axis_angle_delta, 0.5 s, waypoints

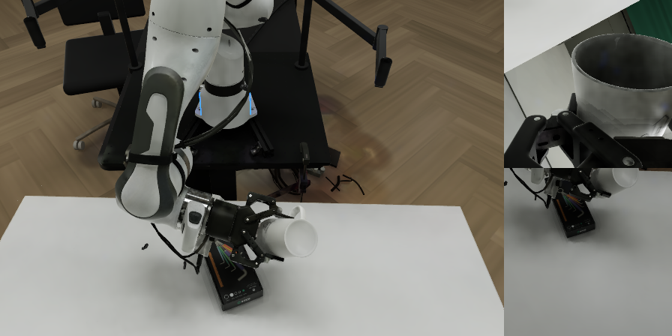R 493 136 168, 21 95 -22, -86 29 42, 80. Camera 913 56 827, -68 1 -73, 2 100 0

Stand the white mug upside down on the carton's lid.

position: -1.2 -6.9 -1.6; rotation: 0.17 -0.49 0.86 38.4; gripper: 4.0
